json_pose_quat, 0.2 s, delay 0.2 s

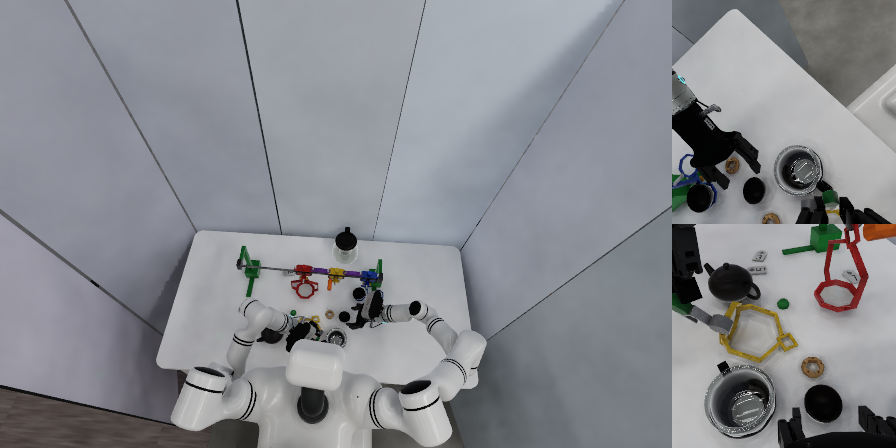R 353 -107 64, 17 62 -77, 96 -27 0, 58. L 246 24 142, 5 -49 -87, -73 57 -37, 13. Camera -103 -35 1409, 54 1 -84, 6 -100 3
{"right": {"position": [0.353, -0.107, 0.064], "rotation": [0.208, -0.748, -0.568, -0.272], "gripper": 0.058}, "left": {"position": [0.246, 0.024, 0.142], "rotation": [0.077, 0.393, -0.883, 0.243], "gripper": 0.013}}

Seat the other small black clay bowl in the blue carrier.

{"right": {"position": [0.353, -0.106, 0.065], "rotation": [0.210, -0.747, -0.569, -0.273]}, "left": {"position": [0.247, -0.006, 0.129], "rotation": [0.209, 0.430, -0.853, 0.209], "gripper": 0.000}}
